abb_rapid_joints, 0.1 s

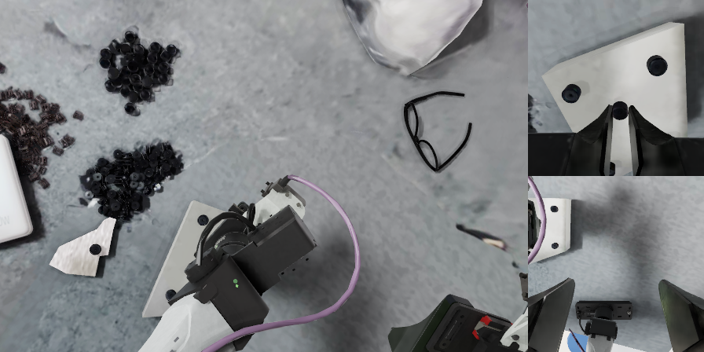R joints -11 85 111 -88 -5 -10, 271 -224 316, 48 0 -88, 0 -100 0, 87. L joints -34 101 68 -35 -5 -12, 310 -21 61, 36 -13 -92, -36 -93 -1, 16. Camera 285 110 749, 21 -22 -95, 29 -92 28
T_ROB_R: MoveAbsJ [-11.4,84.7,110.8,-87.7,-5.3,-9.9], vmax, fine, tool0;
T_ROB_R: g_MoveTo 87.0;
T_ROB_L: MoveAbsJ [-34.3,101.2,68.3,-35.2,-5.4,-11.8], vmax, fine, tool0;
T_ROB_L: g_MoveTo 16.2;

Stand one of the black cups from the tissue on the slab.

T_ROB_L: MoveAbsJ [-34.1,101.2,68.2,-34.8,-5.2,-11.6], vmax, fine, tool0;
T_ROB_L: g_MoveTo 9.9;
